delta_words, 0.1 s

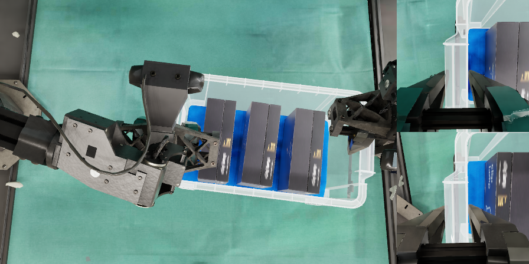R 252 564 76, -5 91 -42, -99 0 13, 24. L -53 564 111, 3 90 43, 99 2 -11, 24. Camera 795, -2 98 19, 100 2 0

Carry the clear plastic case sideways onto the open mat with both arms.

R down 6 near 37 tipaway 0 close 24 L right 1 down 4 near 39 ccw 1 close 24
